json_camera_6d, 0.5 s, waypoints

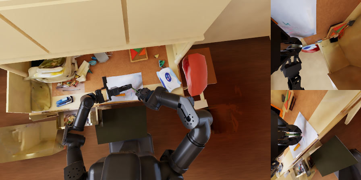R 22 20 1134, -33 -9 94, -59 80 -12, 12. L -39 -29 1115, 91 -31 27, 33 14 -94, 10. Camera 1187, 0 -18 -98
{"right": {"position": [0.022, 0.020, 1.134], "rotation": [0.739, 0.594, 0.317, -0.588, 0.799, -0.125], "gripper": 0.012}, "left": {"position": [-0.039, -0.029, 1.115], "rotation": [-0.251, -0.941, -0.225, 0.326, 0.136, -0.935], "gripper": 0.010}}

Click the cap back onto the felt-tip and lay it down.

{"right": {"position": [0.018, 0.017, 1.130], "rotation": [0.737, 0.591, 0.328, -0.586, 0.801, -0.126], "gripper": 0.000}, "left": {"position": [-0.043, -0.031, 1.114], "rotation": [-0.238, -0.947, -0.216, 0.323, 0.133, -0.937], "gripper": 0.050}}
